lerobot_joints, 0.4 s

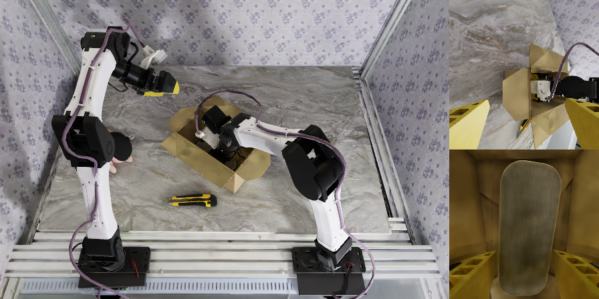R joints 43 119 85 -42 -2 -10, 319 5 41, 16 20 -97, 80 -60 1, 65. L joints -4 129 135 -90 47 21, 439 162 235, 5 -73 -68, -45 -62 64, 92. Camera -164 -9 923, 51 0 -86, 0 -100 0
{"right_j1.pos": 43.2, "right_j2.pos": 118.5, "right_j3.pos": 85.1, "right_j4.pos": -41.9, "right_j5.pos": -2.2, "right_j6.pos": -9.8, "right_grip.pos": 69, "left_j1.pos": -3.9, "left_j2.pos": 128.5, "left_j3.pos": 135.2, "left_j4.pos": -89.7, "left_j5.pos": 47.2, "left_j6.pos": 21.1, "left_grip.pos": 99}

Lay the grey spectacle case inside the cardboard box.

{"right_j1.pos": 43.0, "right_j2.pos": 114.7, "right_j3.pos": 87.9, "right_j4.pos": -48.2, "right_j5.pos": -3.0, "right_j6.pos": -9.8, "right_grip.pos": 68, "left_j1.pos": -3.9, "left_j2.pos": 128.5, "left_j3.pos": 135.2, "left_j4.pos": -89.7, "left_j5.pos": 47.2, "left_j6.pos": 21.1, "left_grip.pos": 100}
